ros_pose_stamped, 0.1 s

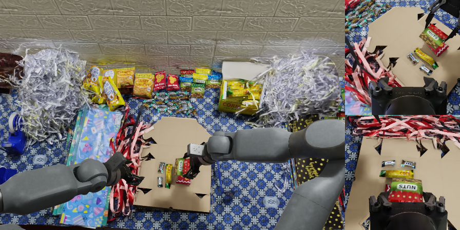R 376 -35 89, 3 42 -91, 100 -6 0, 77. L 357 151 141, 29 -37 -88, -78 -62 0, 81. Camera 59 -3 1262, 43 1 -90, -2 -100 -2
right_pose: {position: {x: 0.3761, y: -0.0352, z: 0.0889}, orientation: {x: -0.712, y: -0.668, z: -0.158, w: 0.147}}
right_gripper: {position: 0.0772}
left_pose: {position: {x: 0.3573, y: 0.1513, z: 0.1410}, orientation: {x: 0.874, y: -0.422, z: 0.216, w: 0.105}}
left_gripper: {position: 0.0815}

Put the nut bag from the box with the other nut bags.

right_pose: {position: {x: 0.4123, y: -0.0470, z: 0.0969}, orientation: {x: -0.771, y: -0.594, z: -0.190, w: 0.129}}
right_gripper: {position: 0.0753}
left_pose: {position: {x: 0.3561, y: 0.1415, z: 0.1393}, orientation: {x: 0.882, y: -0.404, z: 0.223, w: 0.099}}
left_gripper: {position: 0.0825}
